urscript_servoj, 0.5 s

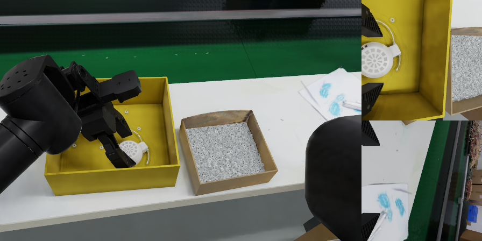R joints 27 -21 -49 -134 -10 51 61, 379 -437 132, 76 33 -57, 40 -92 0, 108. L joints -40 54 -48 -112 1 47 -77, 405 163 46, -5 -41 -91, -100 -1 6, 79. Camera 34 185 712, 54 -20 -82, -18 -98 12
servoj([0.4687, -0.3589, -0.8483, -2.3454, -0.1766, 0.8931, 1.0626]) # right
rq_move(0) # right
servoj([-0.7056, 0.9406, -0.8302, -1.9581, 0.0150, 0.8129, -1.3454]) # left
rq_move(69) # left

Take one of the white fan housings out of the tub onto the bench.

servoj([-0.6828, 0.9293, -0.8398, -1.9245, 0.0080, 0.7806, -1.3190]) # left
